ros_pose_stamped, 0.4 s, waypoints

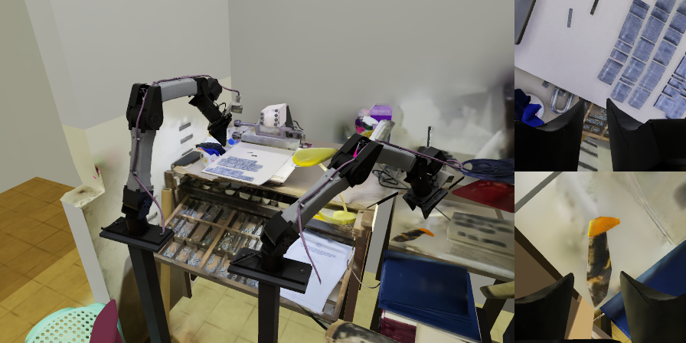R 431 -647 15, 43 -40 -81, -70 -71 -2, 52. L 398 97 189, 22 -57 -79, -92 -39 3, 24. Camera -669 -429 683, 83 30 -47, 34 -94 0
right_pose: {position: {x: 0.4313, y: -0.6465, z: 0.0154}, orientation: {x: 0.878, y: -0.364, z: 0.291, w: 0.108}}
right_gripper: {position: 0.0517}
left_pose: {position: {x: 0.3982, y: 0.0973, z: 0.1892}, orientation: {x: 0.793, y: -0.517, z: 0.260, w: 0.190}}
left_gripper: {position: 0.0243}

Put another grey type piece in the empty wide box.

right_pose: {position: {x: 0.4308, y: -0.6463, z: 0.0145}, orientation: {x: 0.879, y: -0.363, z: 0.291, w: 0.102}}
left_pose: {position: {x: 0.4627, y: 0.0257, z: 0.1812}, orientation: {x: 0.724, y: -0.587, z: 0.277, w: 0.233}}
left_gripper: {position: 0.0245}
